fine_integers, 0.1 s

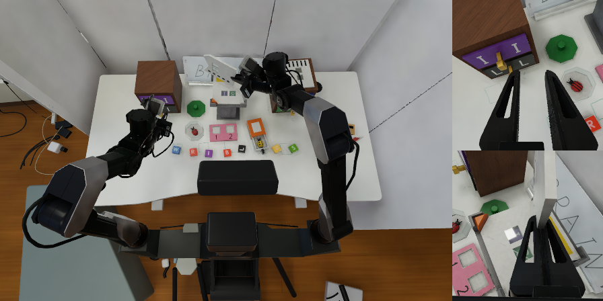R 505 -30 243, 50 76 -41, 86 -50 11, 5. L 375 219 240, 84 -14 -52, -28 -93 -21, 28. Camera -10 8 983, 32 0 -95, -2 -100 0
50466,-3004,24267,-19665,-12210,-13493,535,37488,21910,23954,-26426,5542,-15144,2752

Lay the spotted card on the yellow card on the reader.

50941,-3177,23537,-19085,-13047,-14202,0,35822,24129,23576,-27395,4551,-14754,2752
